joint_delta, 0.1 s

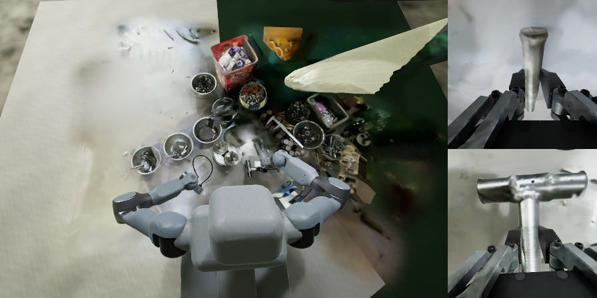R joints -32 41 -41 77 0 -11 -43, 379 -216 50, 6 34 -94, 100 1 7, 21. L joints 34 -40 53 -94 48 19 56, 302 254 37, 14 12 -98, -73 68 -3, 18. Camera 26 43 1481, 34 -2 -94, -7 -100 0

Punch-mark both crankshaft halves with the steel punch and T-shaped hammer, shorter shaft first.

R504519493467501502484479 L497485509513512500508482
